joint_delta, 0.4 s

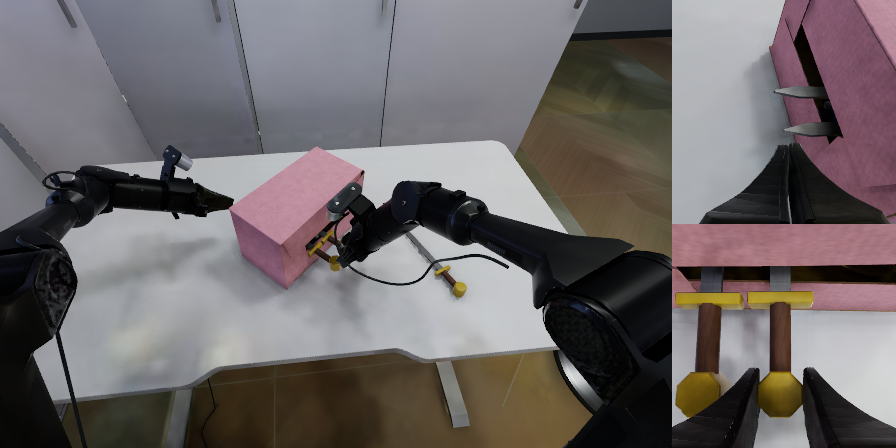R joints 23 103 -72 24 37 -41, 386 -62 73, 34 38 -86, 74 -67 -1, 23. L joints 9 123 -93 -67 66 84, 494 180 105, 34 -77 -55, -78 -55 29, 0. Camera -15 -10 607, 65 -5 -76, -7 -100 0

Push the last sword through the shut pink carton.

R500499498499502501514
